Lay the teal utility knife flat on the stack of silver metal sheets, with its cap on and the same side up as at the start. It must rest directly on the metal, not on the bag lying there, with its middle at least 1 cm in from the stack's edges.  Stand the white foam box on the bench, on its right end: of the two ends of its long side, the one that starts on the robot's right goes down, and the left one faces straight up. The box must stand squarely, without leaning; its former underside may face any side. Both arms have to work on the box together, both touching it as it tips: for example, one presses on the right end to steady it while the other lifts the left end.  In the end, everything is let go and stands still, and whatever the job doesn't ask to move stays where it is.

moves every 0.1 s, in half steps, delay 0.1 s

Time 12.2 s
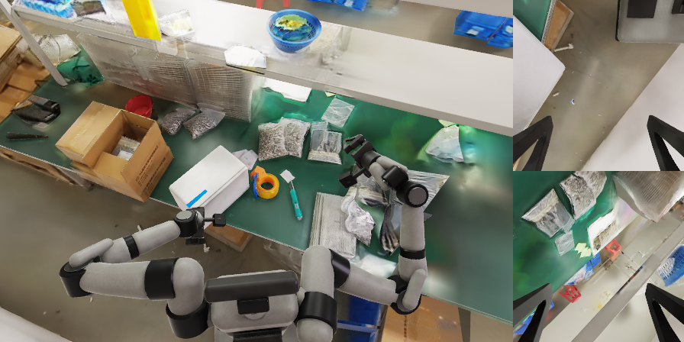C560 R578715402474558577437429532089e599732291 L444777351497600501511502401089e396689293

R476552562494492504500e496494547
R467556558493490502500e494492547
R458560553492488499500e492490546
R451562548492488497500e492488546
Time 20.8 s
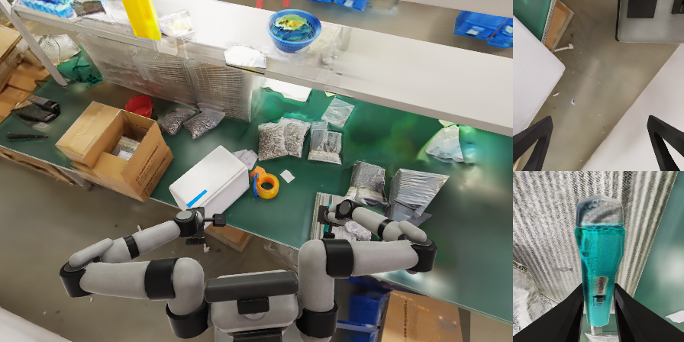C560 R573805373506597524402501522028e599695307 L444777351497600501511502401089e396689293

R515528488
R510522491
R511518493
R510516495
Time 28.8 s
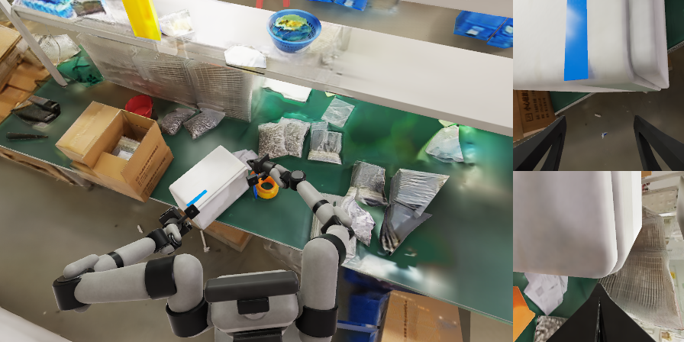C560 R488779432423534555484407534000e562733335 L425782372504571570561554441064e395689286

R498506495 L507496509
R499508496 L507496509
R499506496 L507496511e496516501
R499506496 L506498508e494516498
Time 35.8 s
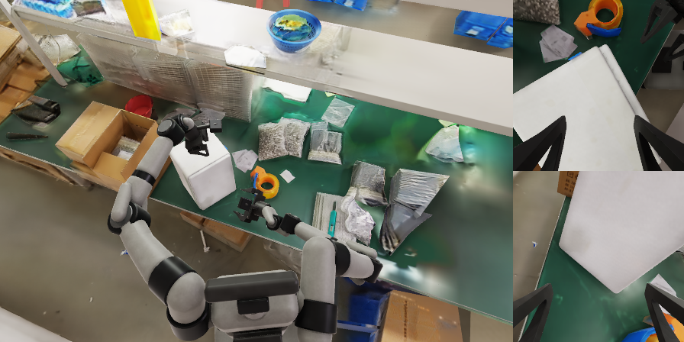C560 R479785388421536549534459585088e582743311 L453734417533594505511502401064e418684325

L492486480e495474485
L495490483e498474487
L494486492
L493486495
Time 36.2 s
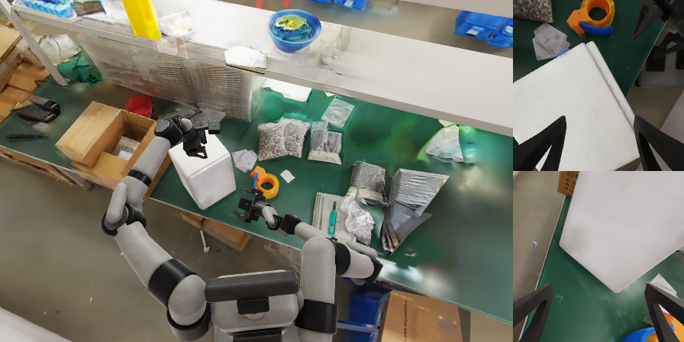C560 R479785388421536549534460585088e582743311 L452732414533594503511500401064e417681323

L494488494
L497492490
L496494492
L498498495
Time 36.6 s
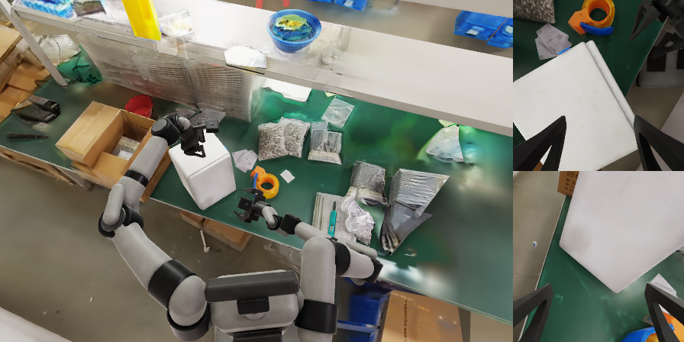C560 R479785388421536549534460585088e582743311 L451730413533594504511501401064e416679322

Le501488496
Le503490497
hold
hold
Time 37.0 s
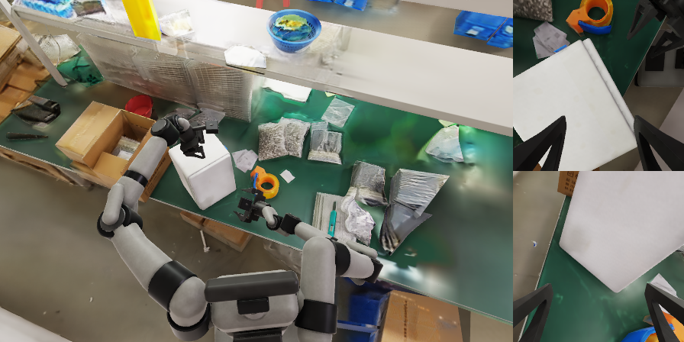C560 R479785388421536549534460585088e582743311 L451730412533594503511500401064e416678321

hold
hold
hold
hold
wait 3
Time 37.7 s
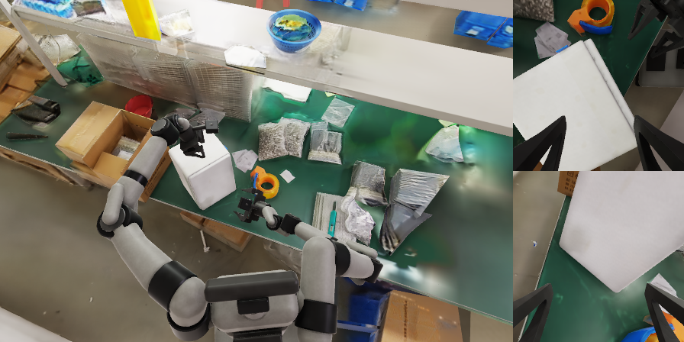C560 R479785388421536549534460585088e582743311 L451730412533594504511500401064e416678321

hold
hold
hold
hold
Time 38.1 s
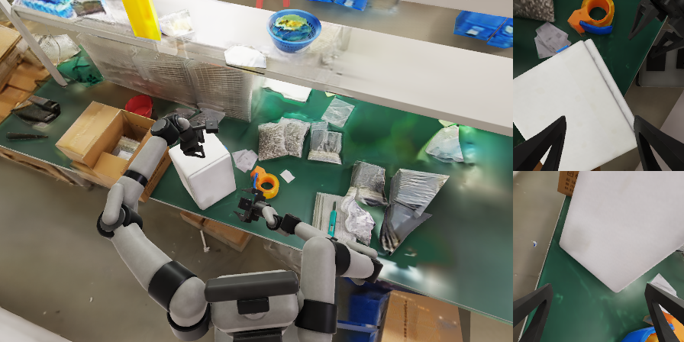C560 R479785388421536549534460585088e582743311 L451730412533594504511500401064e416678321

done
